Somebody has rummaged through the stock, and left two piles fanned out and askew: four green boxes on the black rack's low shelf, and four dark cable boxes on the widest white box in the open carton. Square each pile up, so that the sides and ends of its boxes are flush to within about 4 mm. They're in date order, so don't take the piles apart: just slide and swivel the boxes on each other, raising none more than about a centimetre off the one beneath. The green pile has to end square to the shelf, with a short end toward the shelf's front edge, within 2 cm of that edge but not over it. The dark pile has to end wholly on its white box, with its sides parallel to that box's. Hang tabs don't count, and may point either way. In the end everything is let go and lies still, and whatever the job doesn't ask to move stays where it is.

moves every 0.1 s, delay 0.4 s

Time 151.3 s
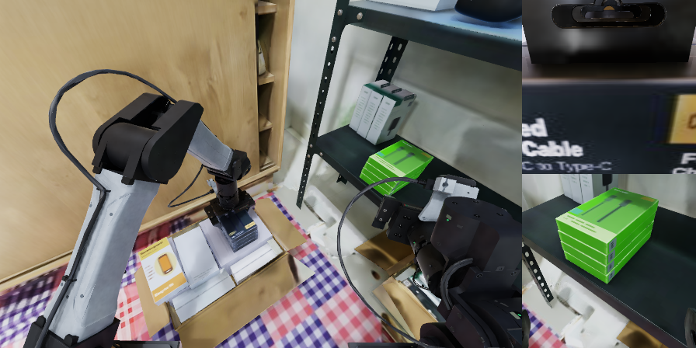C546 R577590315532535588594500466098 L475654345498600498583503556097

R497501500 L501480500
R497501500 L501480500
R496501501 L501479500
R496501501 L501477501
R496501500 L501474501
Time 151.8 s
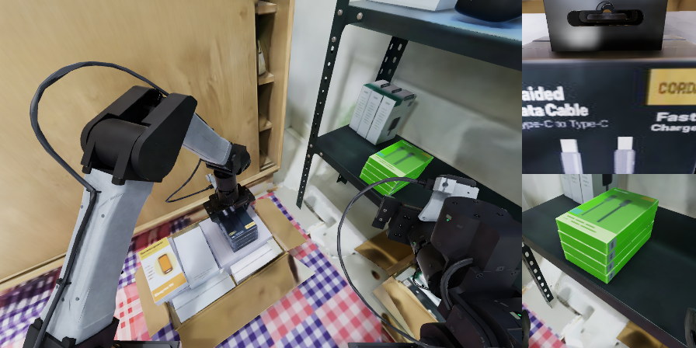C546 R577590315532535588594500466098 L476648345498600499583502556097

R497501500 L502468500
R497501500 L503463500
R496501500 L503460496503500498500
R496501501 L503461492503500499500
R497501500 L502468487
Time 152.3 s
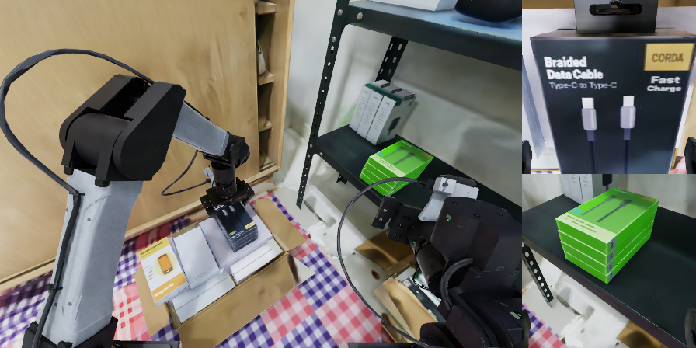C546 R577590315532535588594500466098 L475640344498600497583504556097

R497501500 L500478483
R496501501 L499492484
R496501501 L501500488
R496501500 L501504490
R497501500 L501505490
